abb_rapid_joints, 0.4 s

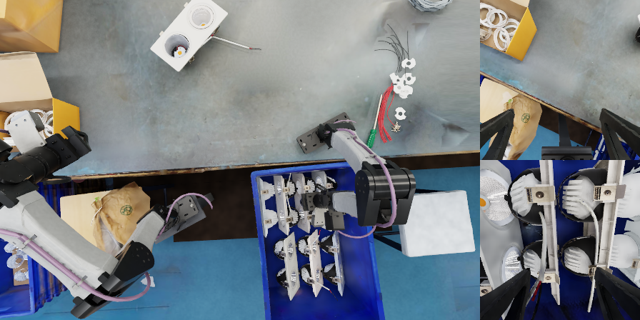R joints 154 124 34 8 11 -3, -220 -175 200, -3 22 -97, 40 90 19, 65. L joints 13 74 91 -79 7 10, 274 358 634, 47 -1 -88, 2 -100 2, 90. Camera -2 0 1179, 8 0 -100, -48 -88 -4
T_ROB_R: MoveAbsJ [154.4,124.4,34.1,7.6,10.8,-2.8], vmax, fine, tool0;
T_ROB_R: g_MoveTo 65.2;
T_ROB_L: MoveAbsJ [12.9,74.4,91.1,-79.4,6.6,10.1], vmax, fine, tool0;
T_ROB_L: g_MoveTo 89.6;

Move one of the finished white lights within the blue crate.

T_ROB_R: MoveAbsJ [154.4,132.4,36.2,16.7,9.9,-5.9], vmax, fine, tool0;
T_ROB_R: g_MoveTo 46.4;
